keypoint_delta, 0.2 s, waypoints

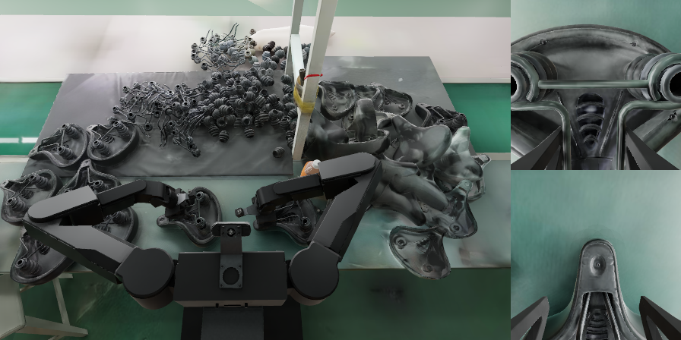R 40 1065 426, -4 100 -1, -21 0 98, 77. L -247 1067 452, 49 87 -2, 9 -8 -99, 48. Camera 1166, 1 86 51, 100 -1 0

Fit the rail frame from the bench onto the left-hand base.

R500500500501500495499500504 L501502495501502512501498502
